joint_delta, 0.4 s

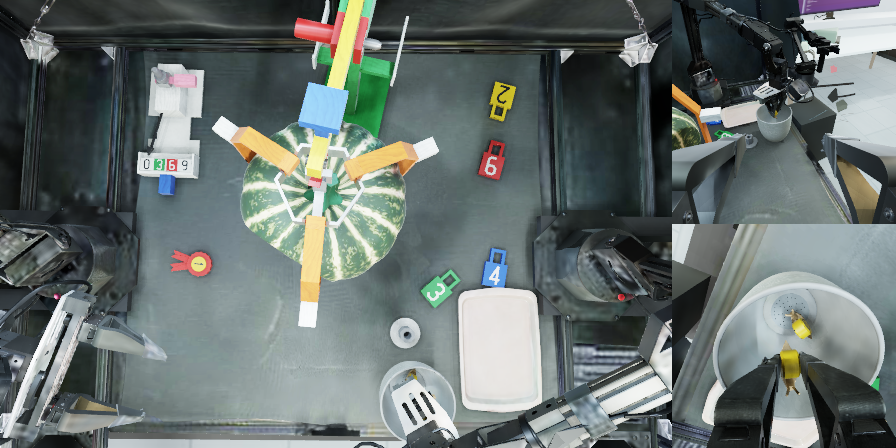R joints 36 13 8 -1 68 5, -234 -143 105, 0 1 -100, 86 51 0, 13. L joints -50 -53 47 -126 -38 124, -137 211 343, -34 -90 -27, -94 35 -1, 62. Camera 0 -2 853, 9 0 -100, 1 -100 0

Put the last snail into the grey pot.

R500552545503415498494 L500500500500500500499
